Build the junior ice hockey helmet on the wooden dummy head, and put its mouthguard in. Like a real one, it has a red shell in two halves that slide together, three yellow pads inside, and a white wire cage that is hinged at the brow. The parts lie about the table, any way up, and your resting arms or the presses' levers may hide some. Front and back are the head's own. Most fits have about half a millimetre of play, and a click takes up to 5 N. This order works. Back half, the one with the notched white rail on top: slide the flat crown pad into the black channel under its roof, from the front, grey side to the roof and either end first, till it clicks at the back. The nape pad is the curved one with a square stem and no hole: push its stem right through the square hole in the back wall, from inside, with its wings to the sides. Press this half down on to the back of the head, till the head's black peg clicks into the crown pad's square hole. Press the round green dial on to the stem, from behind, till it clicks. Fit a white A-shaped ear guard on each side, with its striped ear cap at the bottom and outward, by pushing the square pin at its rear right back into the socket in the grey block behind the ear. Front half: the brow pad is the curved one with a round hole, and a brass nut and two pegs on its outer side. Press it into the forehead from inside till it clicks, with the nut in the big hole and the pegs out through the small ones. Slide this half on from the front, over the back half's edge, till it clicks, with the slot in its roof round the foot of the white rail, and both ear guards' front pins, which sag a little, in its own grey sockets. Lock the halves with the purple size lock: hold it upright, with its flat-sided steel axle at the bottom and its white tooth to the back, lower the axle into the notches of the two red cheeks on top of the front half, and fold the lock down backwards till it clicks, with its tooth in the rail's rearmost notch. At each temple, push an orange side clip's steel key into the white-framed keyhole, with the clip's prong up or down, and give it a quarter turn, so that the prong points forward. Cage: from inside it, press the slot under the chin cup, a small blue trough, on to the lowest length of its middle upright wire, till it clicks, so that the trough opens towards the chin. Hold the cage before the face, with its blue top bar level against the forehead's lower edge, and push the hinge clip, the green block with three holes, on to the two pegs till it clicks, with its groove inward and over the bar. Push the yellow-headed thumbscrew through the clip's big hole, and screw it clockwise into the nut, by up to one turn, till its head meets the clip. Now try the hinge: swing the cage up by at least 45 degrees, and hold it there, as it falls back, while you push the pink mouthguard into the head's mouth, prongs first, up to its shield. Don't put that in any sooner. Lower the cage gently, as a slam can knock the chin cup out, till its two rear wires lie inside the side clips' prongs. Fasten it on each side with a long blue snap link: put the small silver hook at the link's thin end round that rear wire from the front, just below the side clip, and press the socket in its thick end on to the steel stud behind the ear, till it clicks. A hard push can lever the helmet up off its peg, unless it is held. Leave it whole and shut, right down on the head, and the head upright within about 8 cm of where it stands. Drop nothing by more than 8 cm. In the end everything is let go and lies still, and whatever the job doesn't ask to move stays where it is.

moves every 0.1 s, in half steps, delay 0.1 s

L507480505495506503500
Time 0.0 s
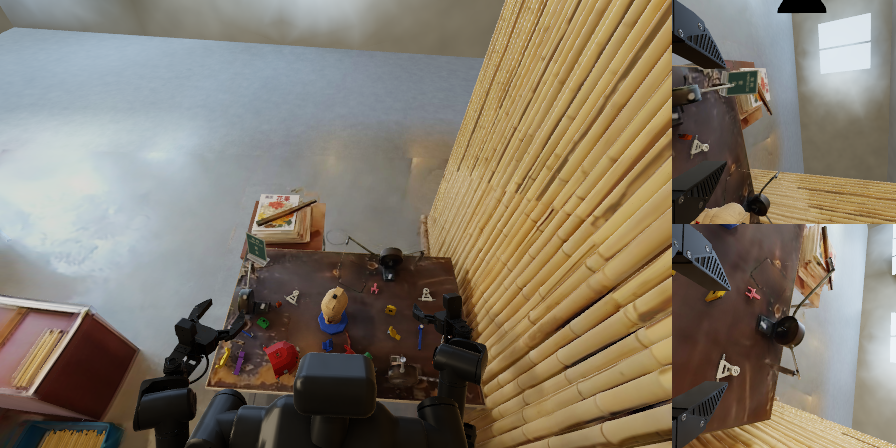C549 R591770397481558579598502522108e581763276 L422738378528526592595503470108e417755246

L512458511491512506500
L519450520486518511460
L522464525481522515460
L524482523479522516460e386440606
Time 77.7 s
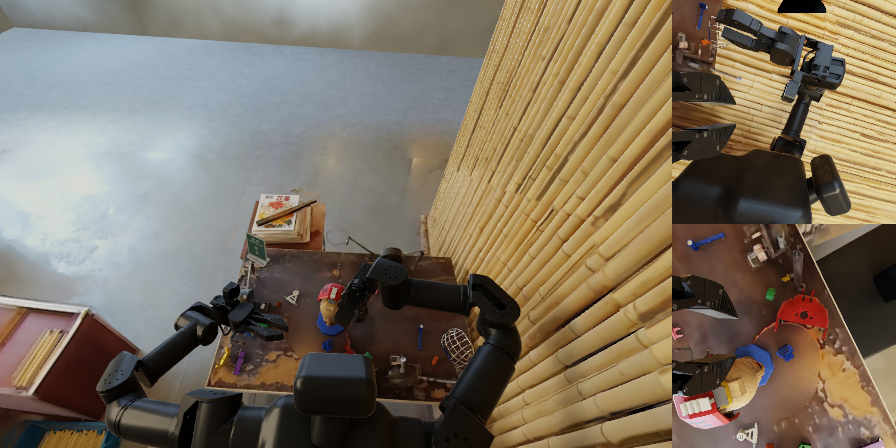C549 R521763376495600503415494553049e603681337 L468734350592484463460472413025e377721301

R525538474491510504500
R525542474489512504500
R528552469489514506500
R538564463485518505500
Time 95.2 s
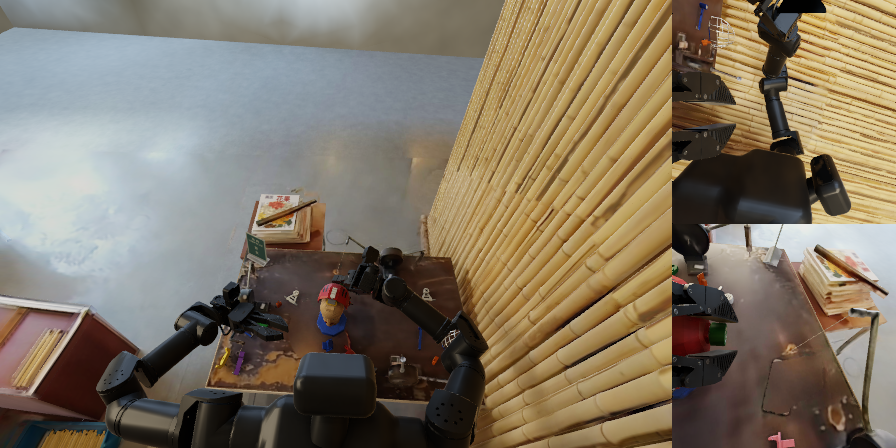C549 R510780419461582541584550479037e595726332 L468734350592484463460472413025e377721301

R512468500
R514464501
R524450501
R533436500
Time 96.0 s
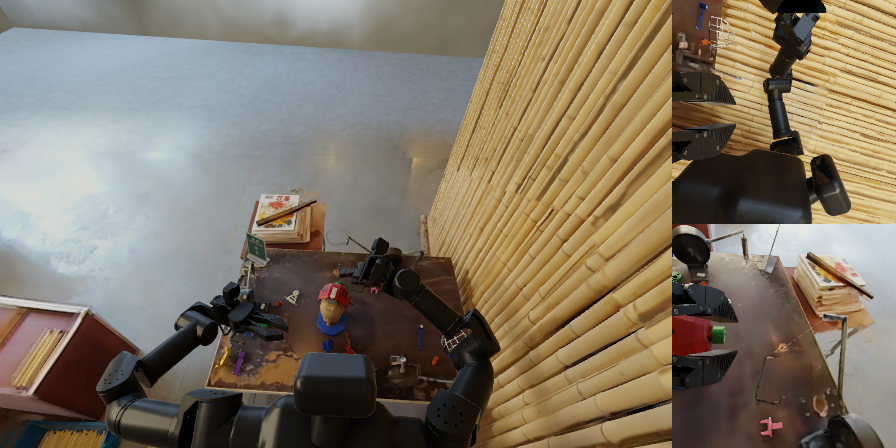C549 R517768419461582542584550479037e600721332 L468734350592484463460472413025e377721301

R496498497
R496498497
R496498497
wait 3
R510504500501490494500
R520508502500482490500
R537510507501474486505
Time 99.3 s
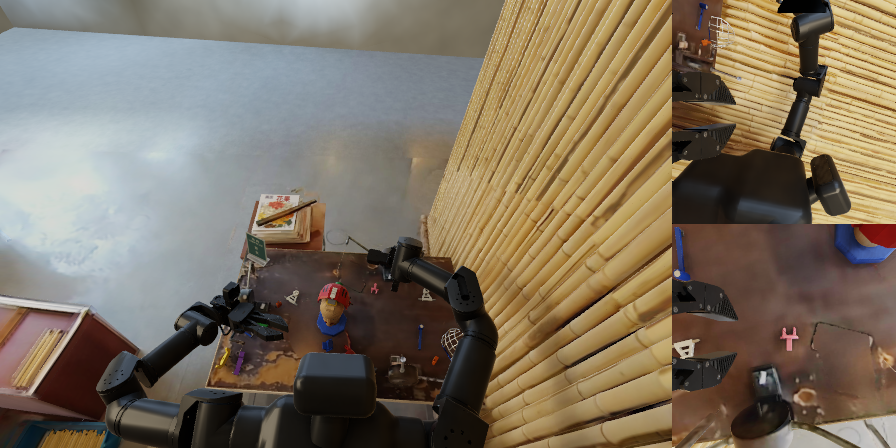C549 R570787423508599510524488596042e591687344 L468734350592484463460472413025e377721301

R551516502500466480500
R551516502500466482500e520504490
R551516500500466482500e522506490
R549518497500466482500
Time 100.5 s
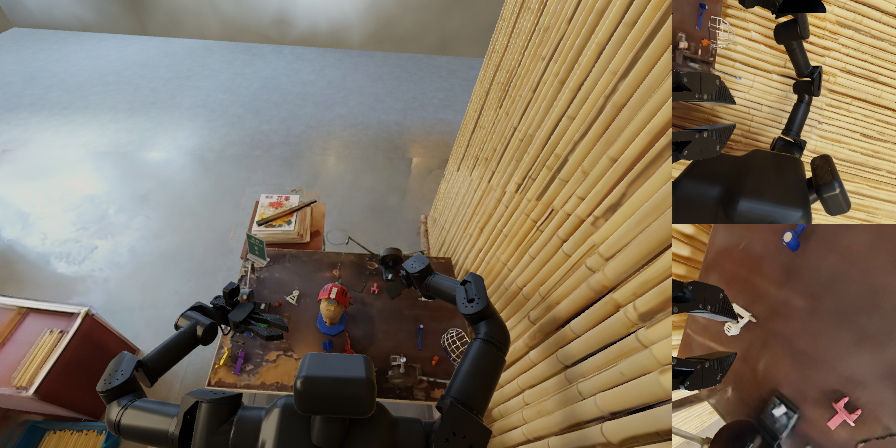C549 R595796426532591526451492587042e599686340 L468734350592484463460472413025e377721301

R535508501498480487500
R522504500500490492500e511508494
R520502502501492494500e511508494
R516506499501490494500
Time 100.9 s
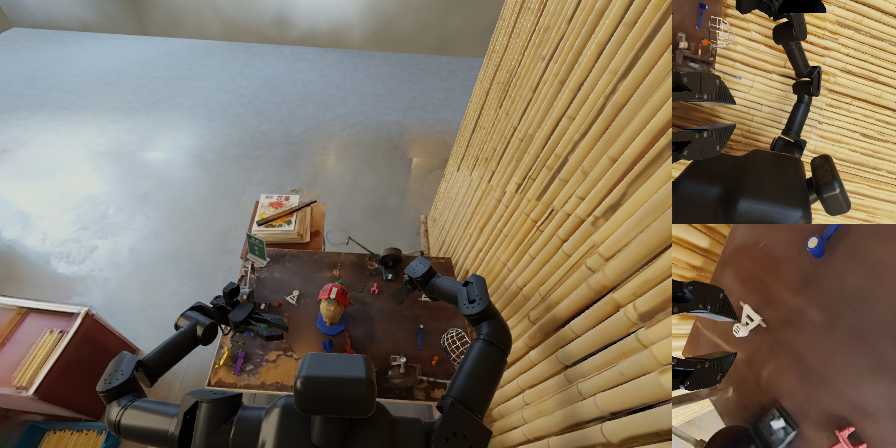C549 R599797427535589530441495581042e600686339 L468734350592484463460472413025e377721301

R516506499499488494500
R516506499499488494500
R522502502499490494500
R522504500499490494500
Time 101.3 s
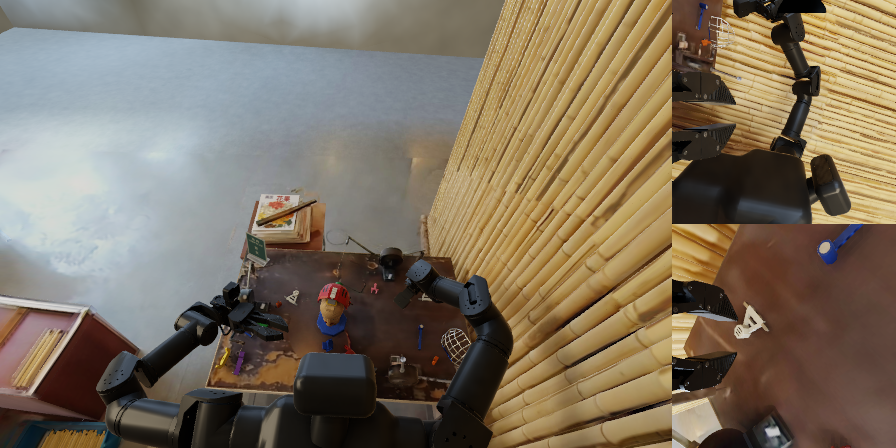C549 R601798427535587533434498575042e601687339 L468734350592484463460472413025e377721301

R516500501501494494500
R509500498
R504500499
R506498501
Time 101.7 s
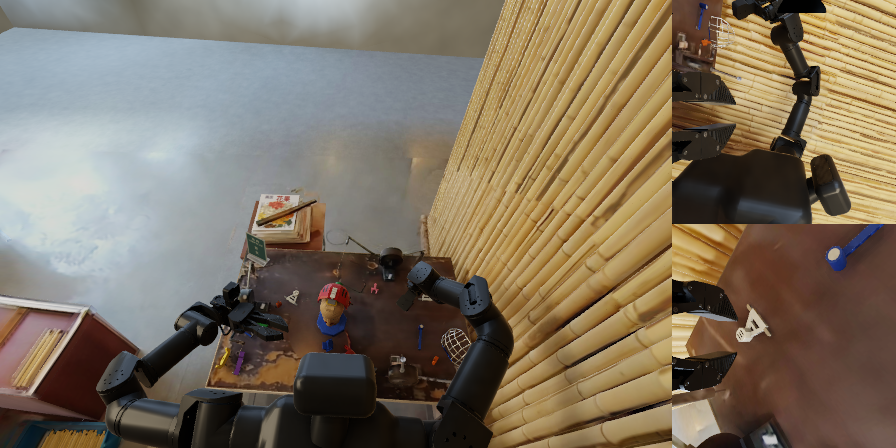C549 R603799427536587535431499573042e601687339 L468734350592484463460472413025e377721301

R506498501
R504500499
hold
hold
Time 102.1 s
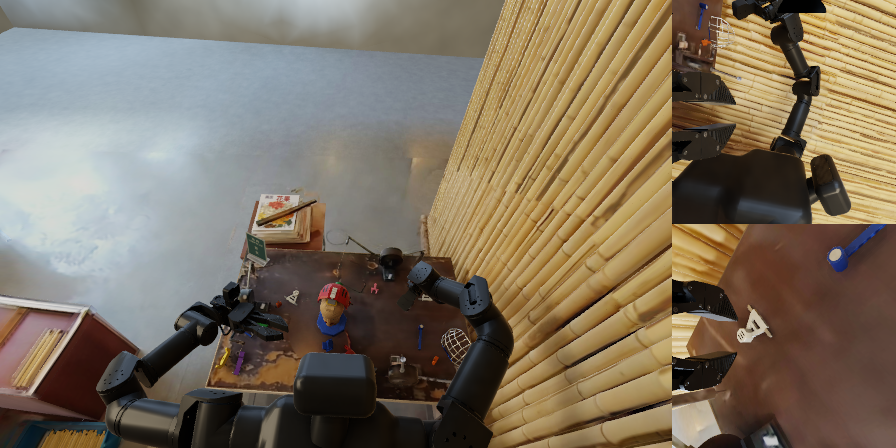C549 R603799427536586535431500573042e601687339 L468734350592484463460472413025e377721301

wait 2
R511516508
R518530514
R516534511
R509526508502502500500
R505522507
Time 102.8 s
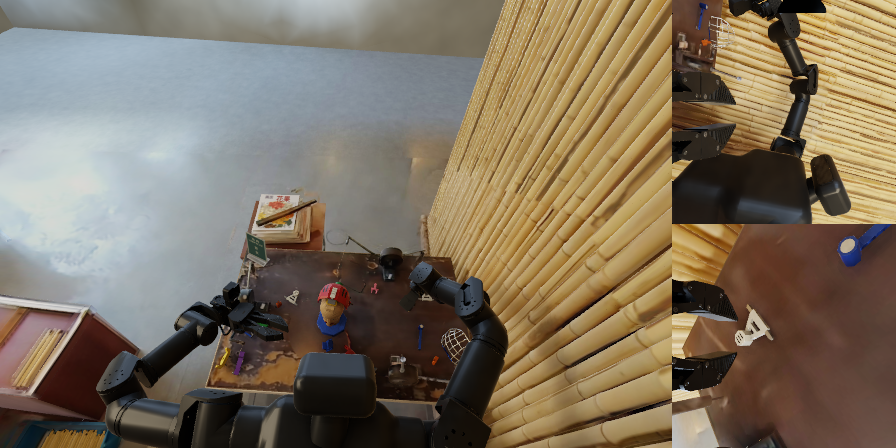C549 R607803429537586535432500573042e599691340 L468734350592484463460472413025e377721301

R503520507
R501518506
R501516506
R497512506
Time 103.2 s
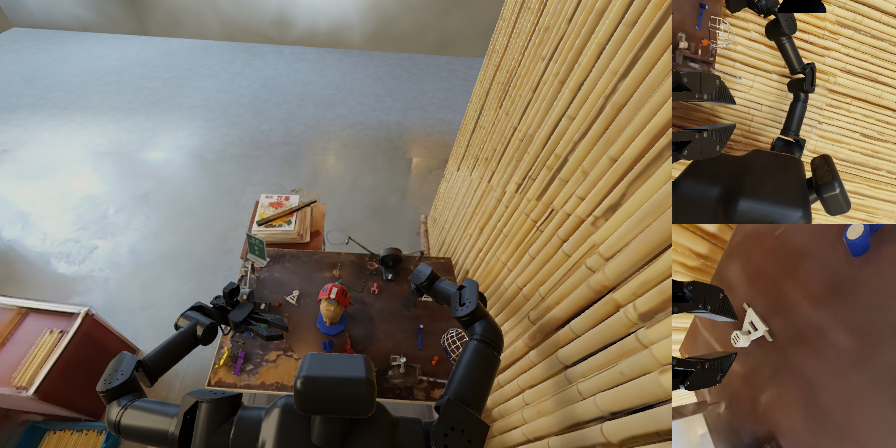C549 R609806430538586535432499574042e598694341 L468734350592484463460472413025e377721301

R499512504
R499512506
R499512504
R495506503
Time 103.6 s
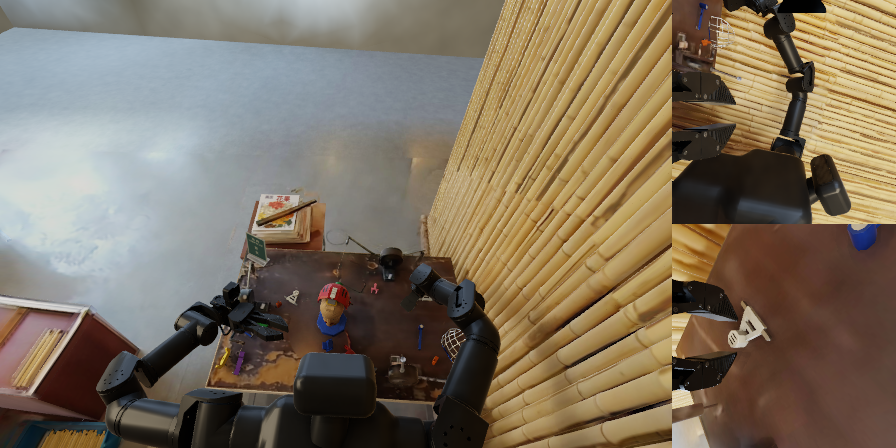C549 R610809431538586535432500574042e597696341 L468734350592484463460472413025e377721301

R494504501
R494502501500500502460
R494502501500500502460
R496502501500498500468
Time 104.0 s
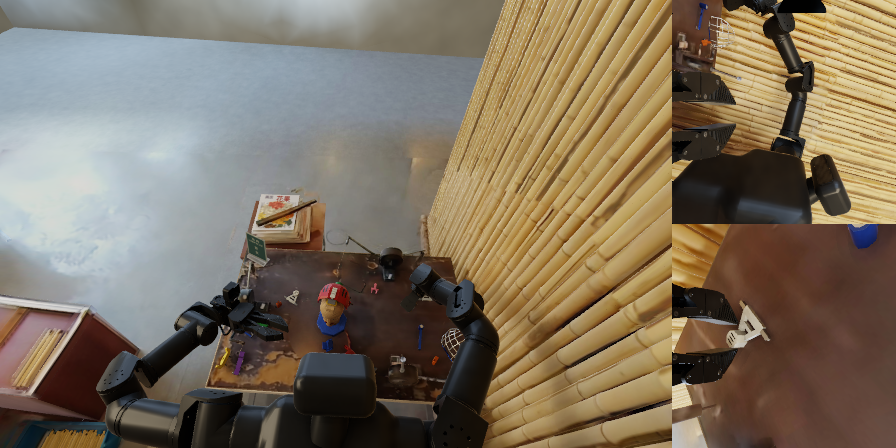C549 R610809431538586535432500574027e596697341 L468734350592484463460472413025e377721301

R494502501500498500479
R496502499500500500479
R498502500500500500479
hold
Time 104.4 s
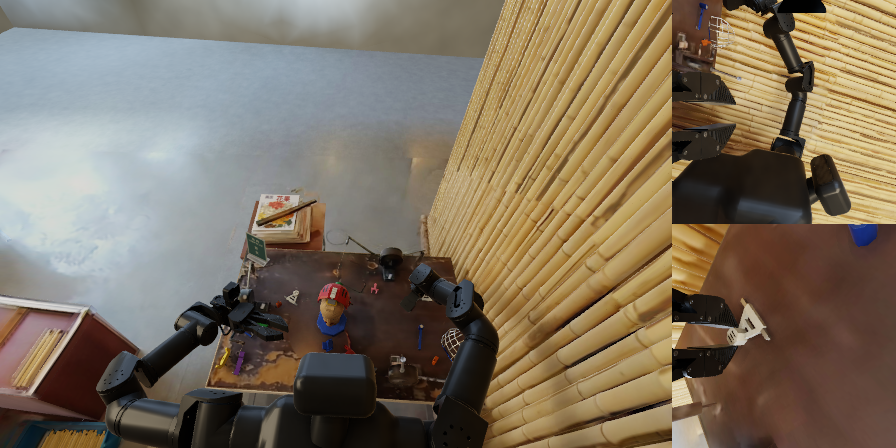C549 R609809431537586535432499573022e596697341 L468734350592484463460472413025e377720301

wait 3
R498490498 L507494507502492502500
R498478498 L513486515503482505500
R504448501 L521484520503472505505
R509424506 L526490523505466505505
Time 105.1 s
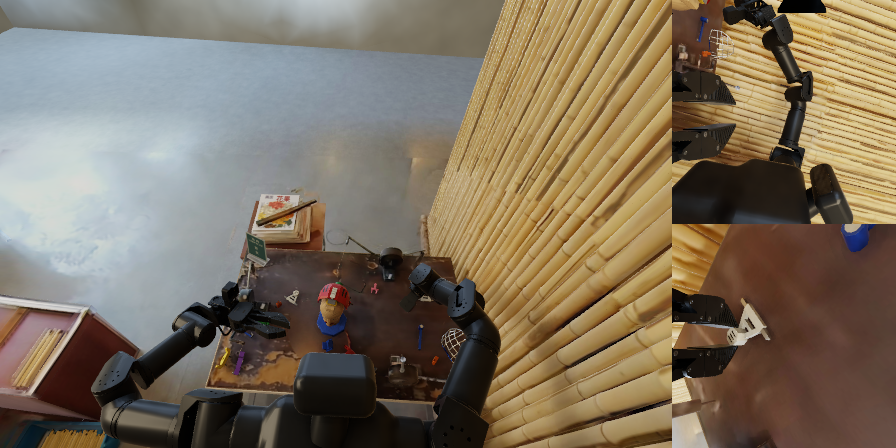C549 R608807430537586535432500573022e597694341 L470732353595487473470472409025e375717299

R499434494499508506490 L526498521505466507500
R488454477495514513490 L528500524503466507500
R475472461490520520490 L528504524503466507500
R469480451487524524490 L528508522503466507500
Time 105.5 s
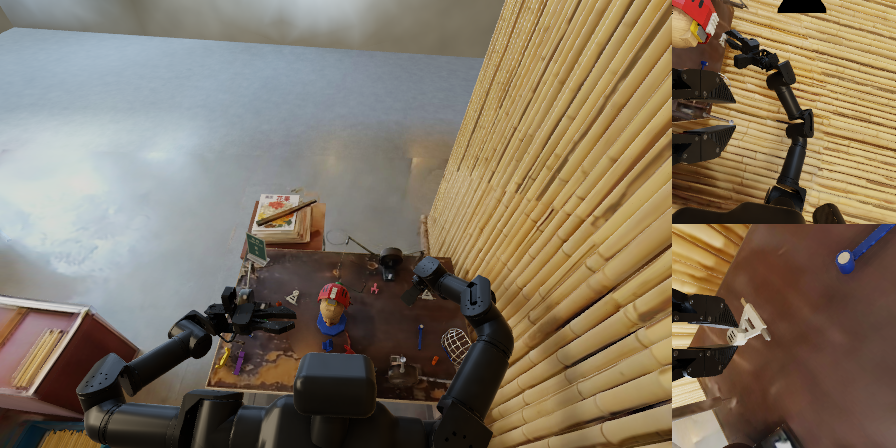C549 R606797426534590529437499578022e602687338 L476731359600492498497475403029e372710295

R461490448487524526490e533498476 L528510522503466507500
R459496449487524526490e531506477 L529512520503468505500
R455502448487526526490 L528512522505468505500
R453504448485526526490 L528514522505466507500
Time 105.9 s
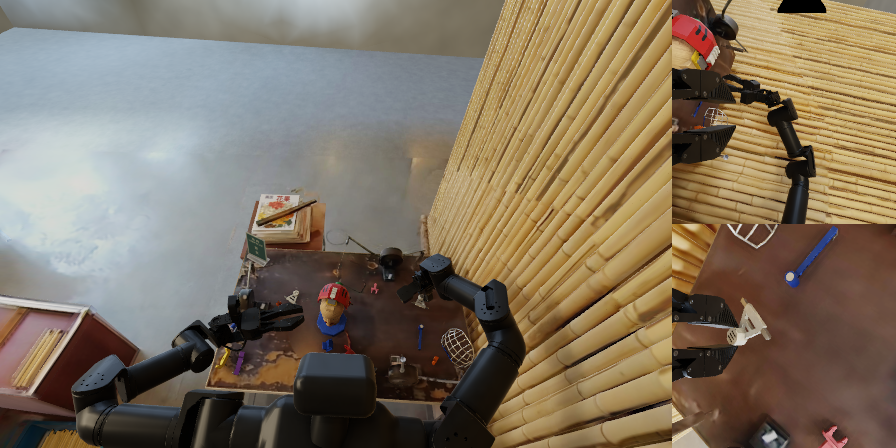C549 R598796415520597514452497588022e608686334 L482734366597497524523479405029e371706293

R451504448485524526490 L528514522503466507500
R453502450485524524490 L528514522503466505500
R473500470491516515490 L518508510502480502500
R470500474491514515490 L518510510502482502500
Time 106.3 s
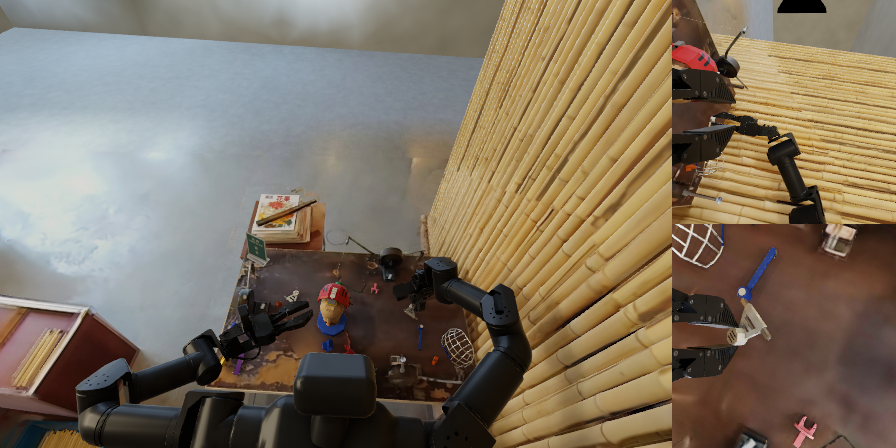C549 R588798404505600501467500594022e611687332 L487737371588500547546483413029e371709293

R457502461486522520490 L522516525503470505500
R469500472489514514490 L518510510502482502500
R468498473489514514490e512516490 L520512510502482502500
R454498465486522522490e515520487 L522520525503468507500
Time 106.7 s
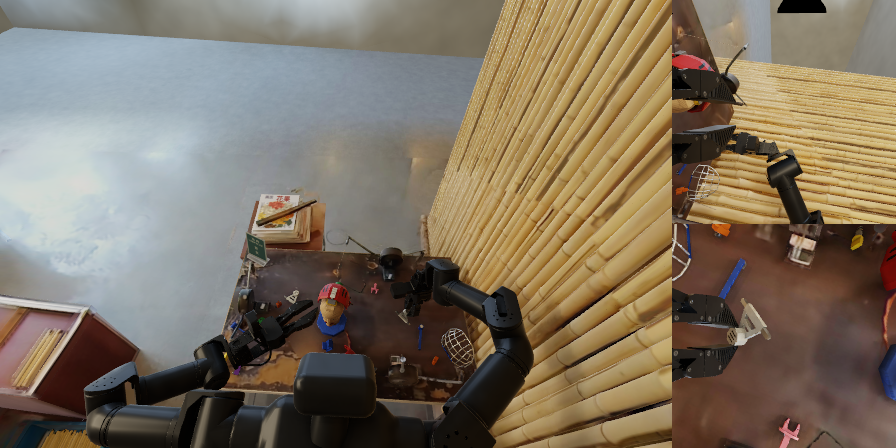C549 R581798398493600493477505597022e612689330 L490739375579501561560487421029e373715293

R466500475491514515490 L520510510502480502500
R468496475489514514490 L520510510502482502500e522556490
R451492468486520522490 L522522525505470505500e537582489
R444492465483524525490 L526524525503466505500
